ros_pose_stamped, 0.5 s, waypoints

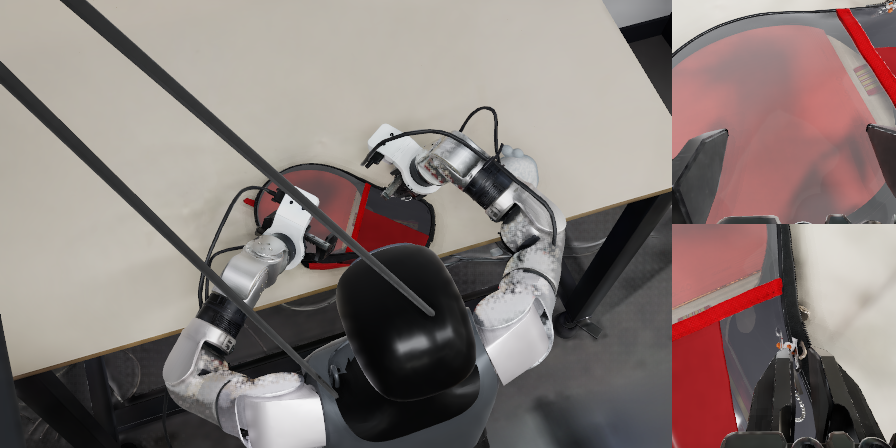R 349 -145 44, 35 24 -90, 55 -83 0, 8. L 340 -5 34, 51 -58 -63, -76 -65 -1, 77. Camera -238 158 1187, 44 -15 -89, -33 -94 0
right_pose: {position: {x: 0.3494, y: -0.1453, z: 0.0442}, orientation: {x: -0.935, y: -0.281, z: -0.209, w: 0.064}}
right_gripper: {position: 0.0077}
left_pose: {position: {x: 0.3403, y: -0.0051, z: 0.0338}, orientation: {x: 0.820, y: -0.377, z: 0.394, w: 0.175}}
left_gripper: {position: 0.0774}

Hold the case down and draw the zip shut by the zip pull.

right_pose: {position: {x: 0.3502, y: -0.1474, z: 0.0442}, orientation: {x: -0.936, y: -0.278, z: -0.208, w: 0.061}}
right_gripper: {position: 0.0000}
left_pose: {position: {x: 0.3318, y: -0.0011, z: 0.0203}, orientation: {x: 0.832, y: -0.377, z: 0.368, w: 0.173}}
left_gripper: {position: 0.0782}
